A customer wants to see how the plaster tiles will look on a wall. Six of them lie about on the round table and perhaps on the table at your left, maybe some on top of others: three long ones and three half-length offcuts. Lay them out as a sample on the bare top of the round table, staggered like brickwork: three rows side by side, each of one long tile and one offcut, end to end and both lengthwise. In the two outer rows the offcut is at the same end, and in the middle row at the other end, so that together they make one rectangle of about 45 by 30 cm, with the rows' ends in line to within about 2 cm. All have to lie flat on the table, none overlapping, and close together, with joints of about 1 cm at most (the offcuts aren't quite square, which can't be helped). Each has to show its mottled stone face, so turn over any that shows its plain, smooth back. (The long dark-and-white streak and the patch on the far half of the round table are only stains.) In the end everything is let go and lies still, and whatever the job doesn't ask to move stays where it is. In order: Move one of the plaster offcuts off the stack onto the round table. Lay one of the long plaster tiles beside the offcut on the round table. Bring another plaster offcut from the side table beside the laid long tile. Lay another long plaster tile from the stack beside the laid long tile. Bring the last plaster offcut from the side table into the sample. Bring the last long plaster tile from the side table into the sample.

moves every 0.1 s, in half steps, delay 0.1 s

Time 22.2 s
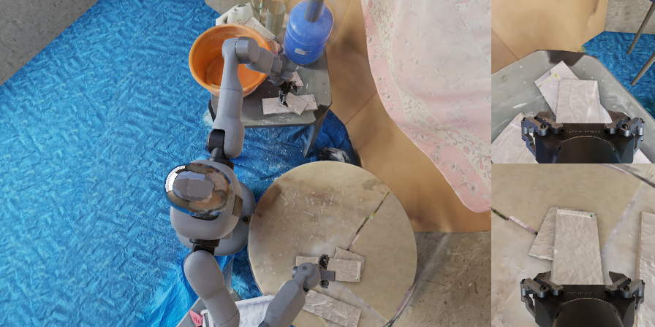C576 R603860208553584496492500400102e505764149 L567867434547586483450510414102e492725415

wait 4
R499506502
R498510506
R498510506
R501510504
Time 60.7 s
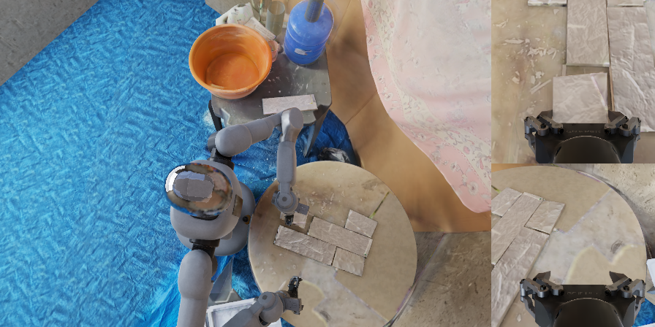C576 R566834188558582501501500400103e453746136 L563860272526596489464499407096e546786372

L500528487e519484485
L502512492e519476491
L507500498
hold
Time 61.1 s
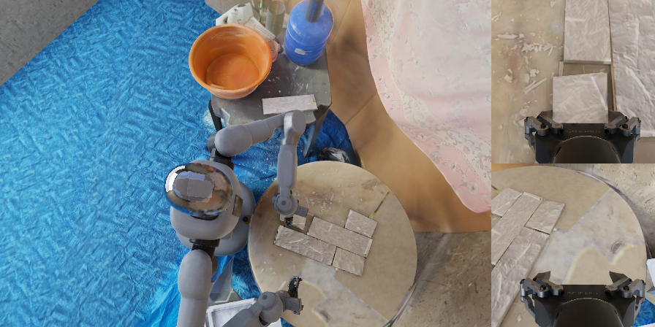C576 R566834188558582501501500400103e453746136 L563866271526596490465500406096e548785370

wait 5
L503502497
L508506494501502498490
L510506495e520474489
L509508496502504501490e524466490
L513508498
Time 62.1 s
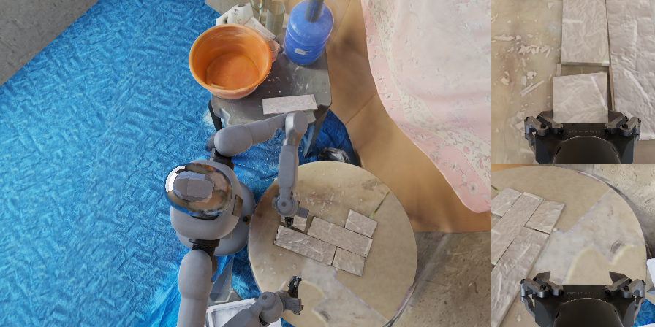C576 R566834188558582501501500400103e453746136 L564866270526596489464500407096e550783369

L509510498
L504512499e512480493
L504514499e514476494
L504510501
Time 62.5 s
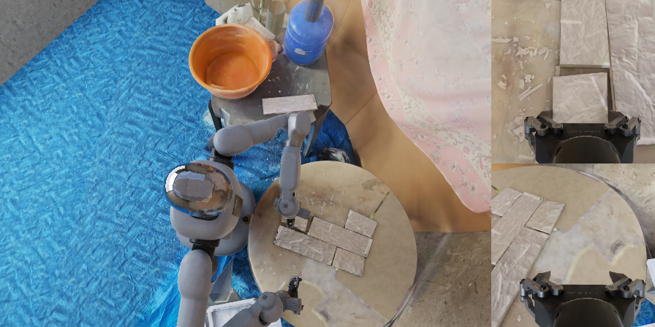C576 R566834188558582501501500400103e453746136 L565868269526596489463500407096e552779368

L506508500
L512506495
L511504497e512478493
L511502497e515472492
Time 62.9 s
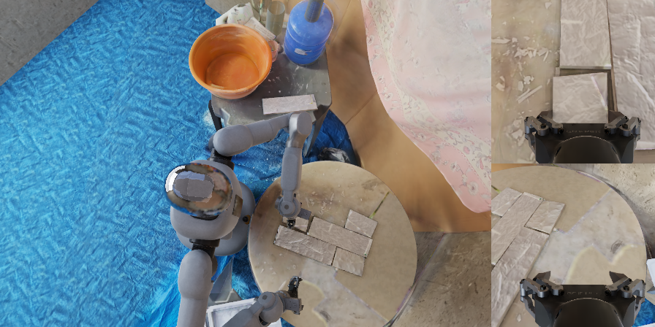C576 R566834188558582501501500400103e453746136 L567870268526596490463500407096e554778366

L513500498
L511502499
L506502500500502500514
L502502501500502500507
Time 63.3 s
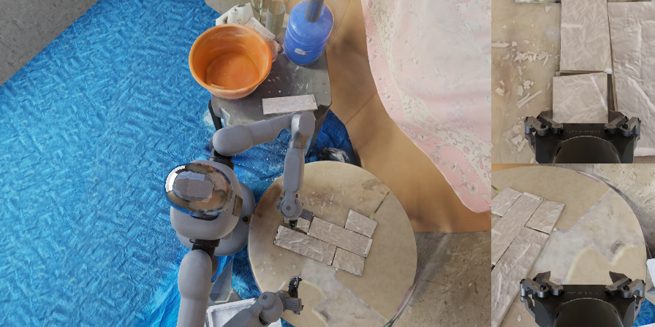C576 R566834188558582501501500400103e453746136 L569870268526596490463500407096e556774365

L501502502501500498506
Le505492497
L497502503e505492497
hold
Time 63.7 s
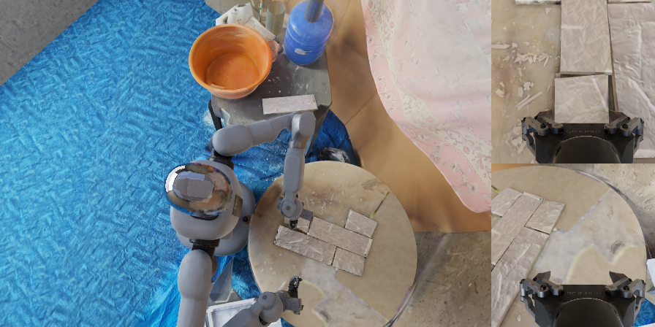C576 R566834188558582501501500400103e453746136 L569870268527596489463500407101e556774365

hold
L498496499488500505500
L497490495476500510500
L501490498481500507500
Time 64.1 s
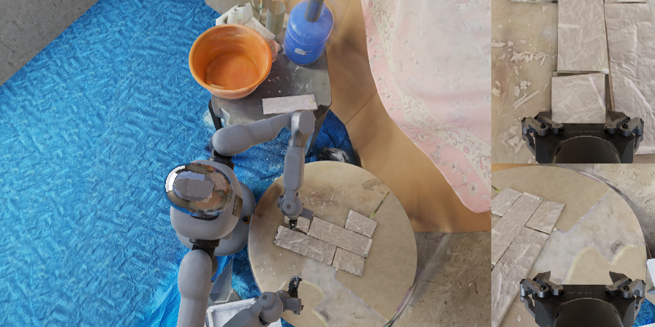C576 R566834188558582501501500400103e453746136 L568869267524596484462494408101e555773368

L495494490488500505500
L493496488493500502500
L495498488
L492498483
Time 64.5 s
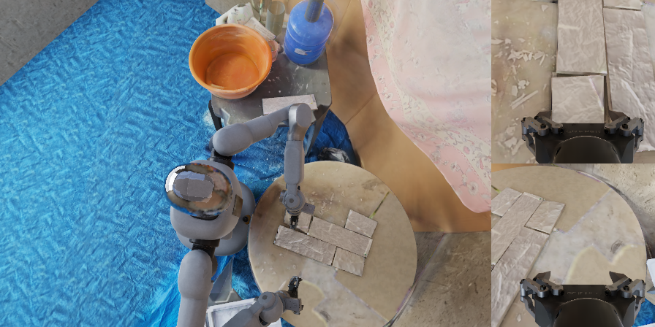C576 R566834188558582501501500400103e453746136 L568868266522595477463486408102e552772373

L491498481
L492500483
L495500488
L501498498
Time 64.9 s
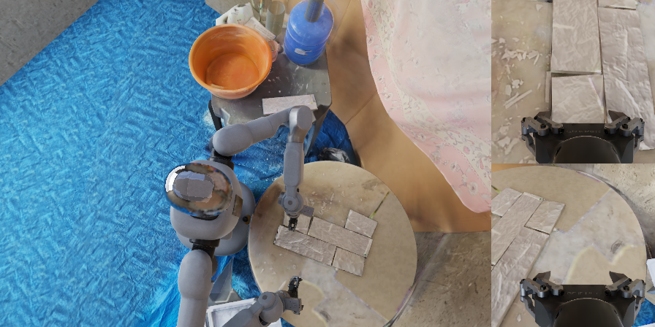C576 R566834188558582501501500400103e453746136 L567868264522595477463486408102e553773371

L501496502
L501496502
L501496502
hold
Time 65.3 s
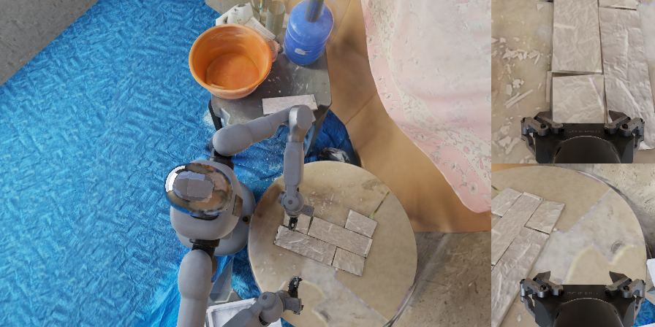C576 R566834188558582501501500400103e453746136 L567868264522595477463486408102e553773372

hold
hold
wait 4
L501480502
L500458506
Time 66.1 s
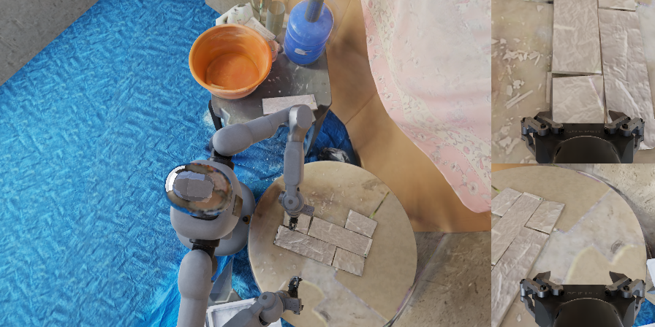C576 R566834188558582501501500400103e453746136 L567867264521595476463485408102e552772373

L503448538501498498500
L500454573503496497500
L498472608506492495500
L494482619504492493500e420480602
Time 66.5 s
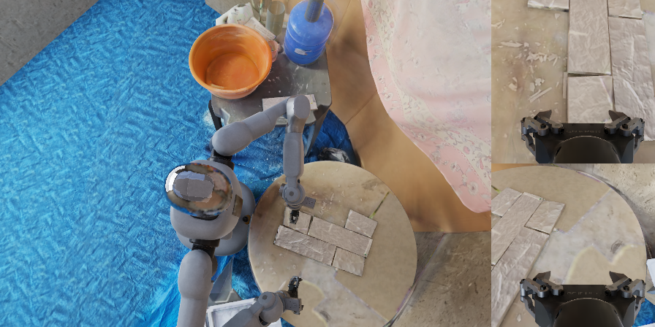C576 R566834188558582501501500400103e453746136 L568859275523595479466487407102e548767382

L493492631504490495500e403480605
L488492628503490497500
L494488627506490495500
L492490627506490493500
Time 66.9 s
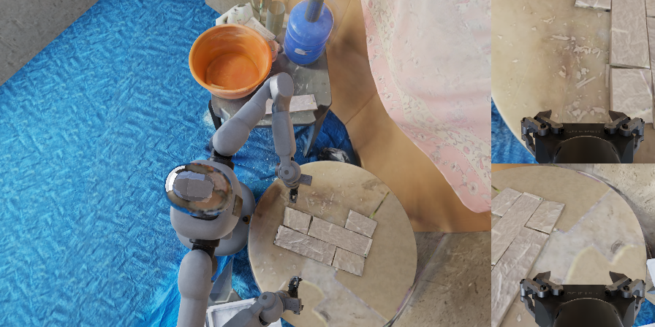C576 R566834188558582501501500400103e453746136 L568856302529594483472492404102e529760402

L491492629506490493500
L489494630506490495500
L493492631506490495500
L495492632506490495500
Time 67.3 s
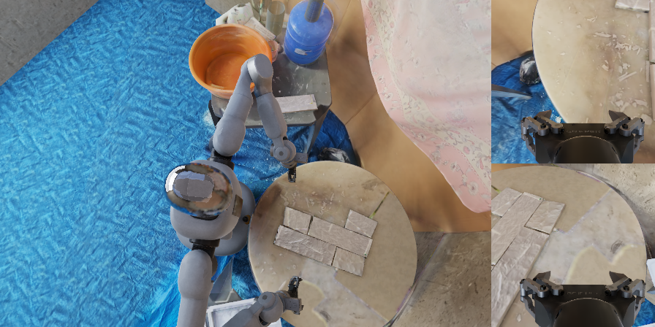C576 R566834188558582501501500400103e453746136 L567854328534593489479496402102e505750414

L495494632506488495500
L494494634506488495500
L495494638506488495500e411424497
L496494641506488495500e431420488
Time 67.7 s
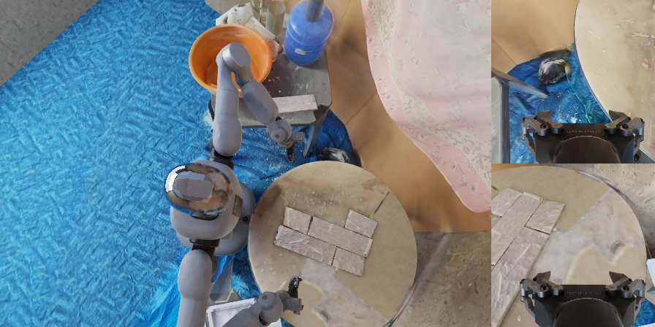C576 R566834188558582501501500400103e453746136 L566852354539592494486499401102e482738418

L500494642508488494500
L502496642508488494500
L499514639507488496500
L498530641507486496500e496464491
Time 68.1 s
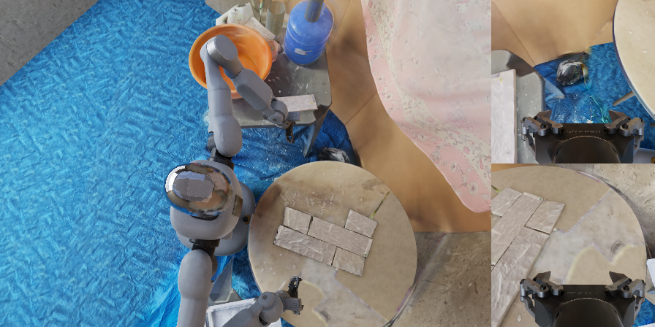C576 R566834188558582501501500400103e453746136 L566851381543590500493503400102e470726416

L495540638507486496500e514472494
L496542641508488494500
L496544641508488494500
L494546642507488496500
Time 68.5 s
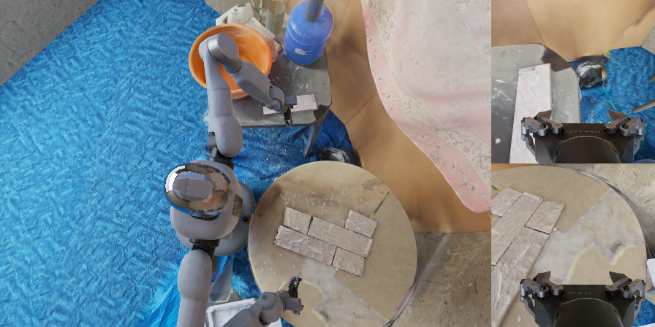C576 R566834188558582501501500400103e453746136 L566858406546588507502507400102e471722415

L495548630507488496500
L493554623507490498500
L495558580504494499500e548524508
L497554553e548524506
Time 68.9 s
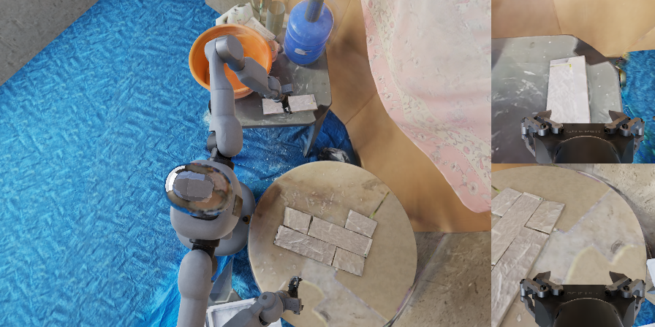C576 R566834188558582501501500400103e453746136 L566868429548587513509510401102e476726416

L498544522
L497530518
L497514512
L498506506
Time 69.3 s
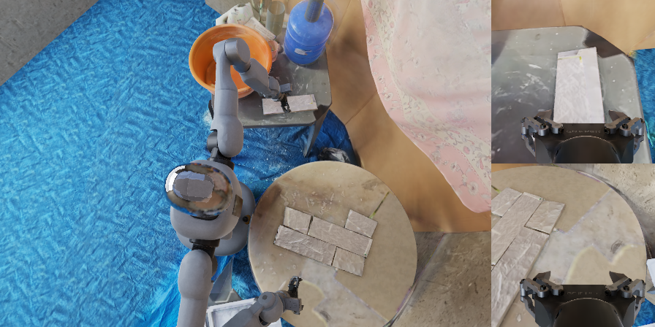C576 R566834188558582501501500400103e453746136 L566876433548587514509511401102e483730417

hold
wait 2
L499506502
L498510499
L498512499
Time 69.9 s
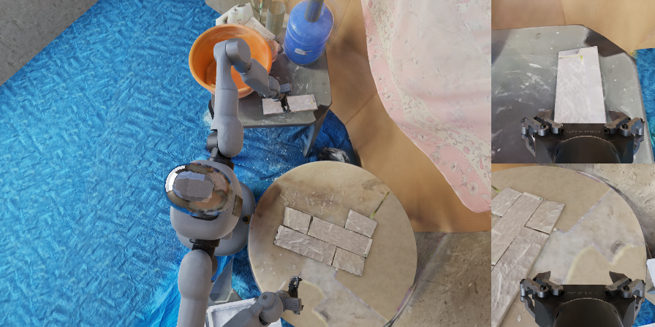C576 R566834188558582501501500400103e453746136 L566877434548587514509511401102e483730417

L499514502
L499514504
L499514504
L499512504
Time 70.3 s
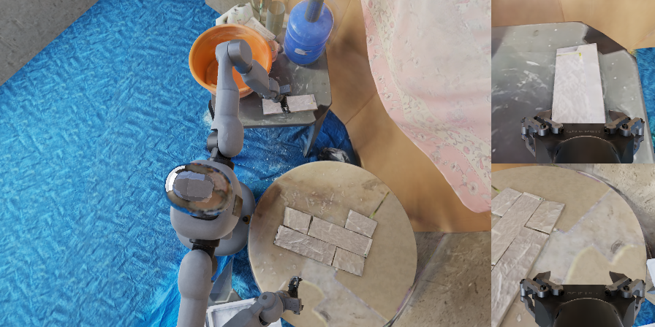C576 R566834188558582501501500400103e453746136 L566879433548587514509511401102e485732417

L499508510
L497502516
L496500513
L498504506494498500500
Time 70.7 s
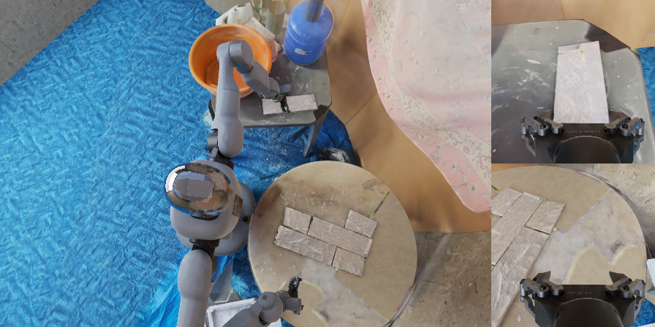C576 R566834188558582501501500400103e453746136 L565880435548587514509511401102e486733417

L499506502486498498500
L500510506488500499500
L500512506490500499500
L501510502494500498500
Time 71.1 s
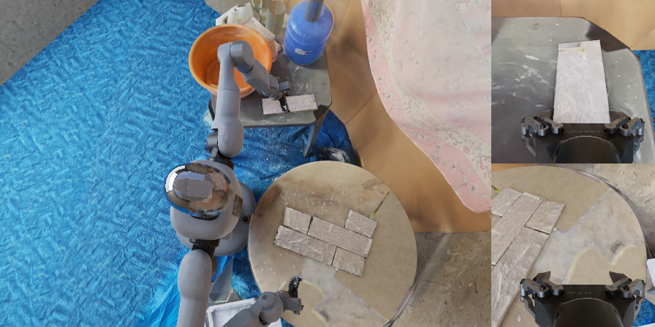C576 R566834188558582501501500400103e453746136 L565882435549587507510502401102e487734417

L500506506
hold
hold
hold
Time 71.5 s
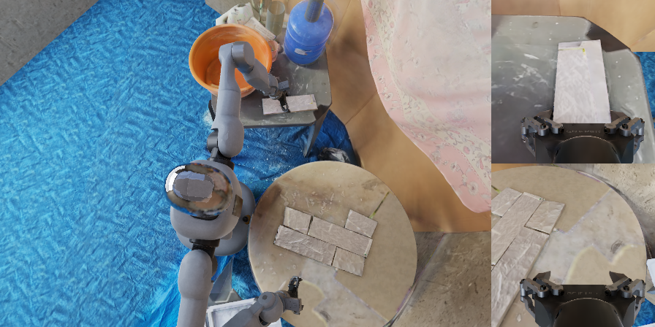C576 R566834188558582501501500400103e453746136 L566883435549587505510500400102e488734418

L498500501499500502477
L498500501499500502477
L497500503499498502481
L497500503502498501483
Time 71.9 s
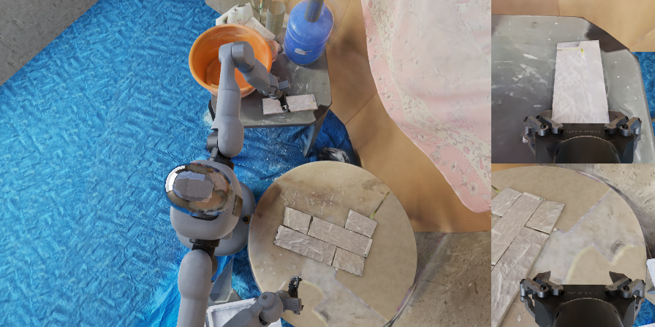C576 R566834188558582501501500400103e453746136 L566882434549587504510500400097e487734417

L498480501502500501483
L499458498502500501483
L510434467500502500490
L524420432499506498490
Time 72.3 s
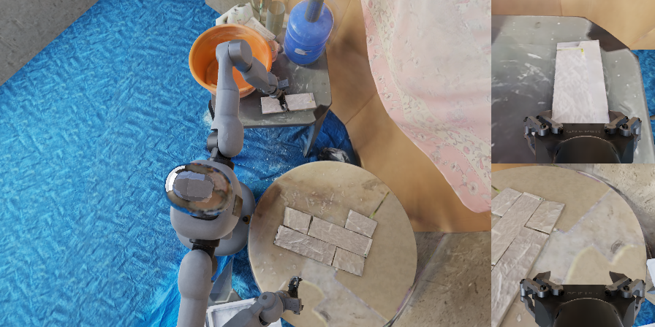C576 R566834188558582501501500400103e453746136 L564878435547588507510502401097e484731417

L531424393495510496490
L530430377497512497490
L530432369497514497490
L530428369497514497490e482468491
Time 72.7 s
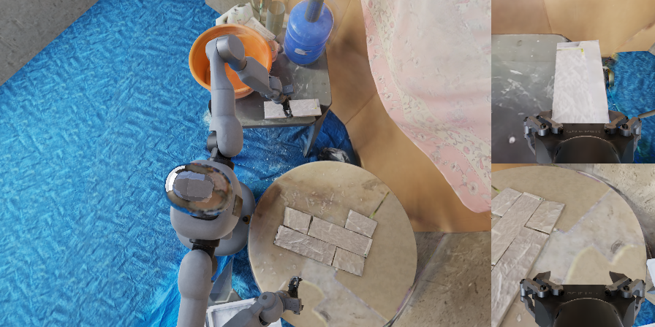C576 R566834188558582501501500400103e453746136 L567865417548588503505501400097e476724416

L529430373499514498490e490472491
L525436372499514498490
L525458366497514497490
L525474364497514497490
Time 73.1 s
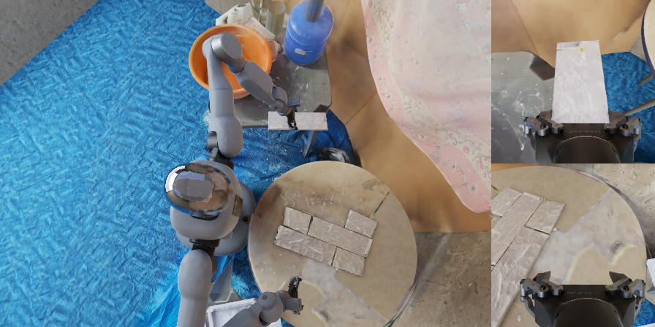C576 R566834188558582501501500400103e453746136 L572853393548588500497501400097e475721415

L527490358499514498490
L527494358499514498490
L528496356496516499490
L526496362497514497490
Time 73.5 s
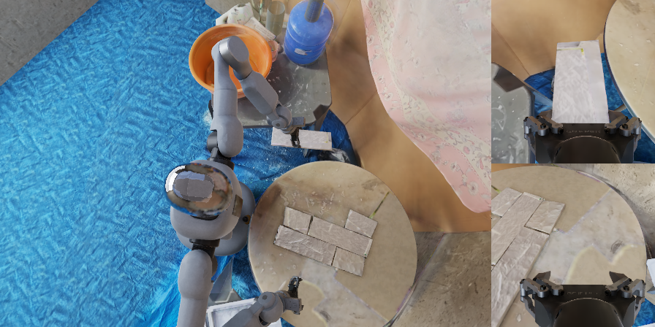C576 R566834188558582501501500400103e453746136 L576853367548588495489501401097e483730417

L530494363499514498490
L526496360499514498490
L530492361497514497490
L525494364497514497490
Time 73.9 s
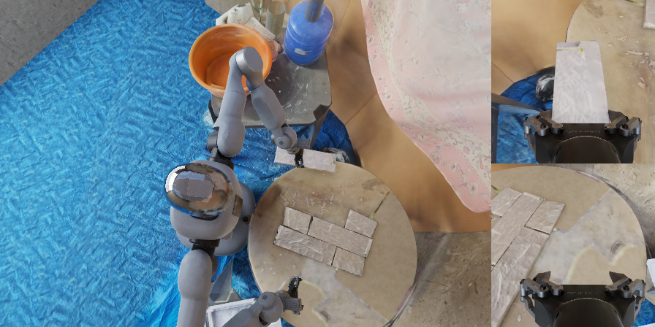C576 R566834188558582501501500400103e453746136 L580854341547588491480501402097e499747416

L529494367499514498490
L528496369499514498490e584608449
L532494370499514498490e579608438
L530498369497512497490
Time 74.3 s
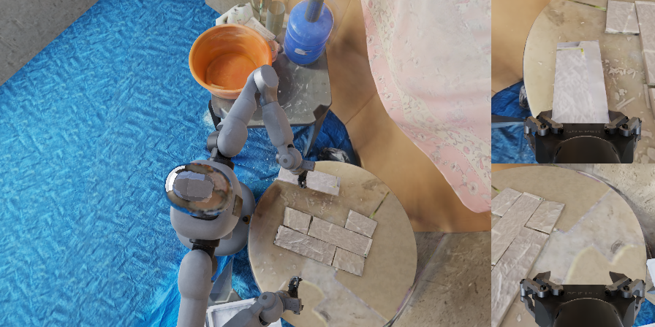C576 R566834188558582501501500400103e453746136 L584855314546588486470501404097e516766408

L530506382499510498490
L529516394499508498490
L519532435
L513542468
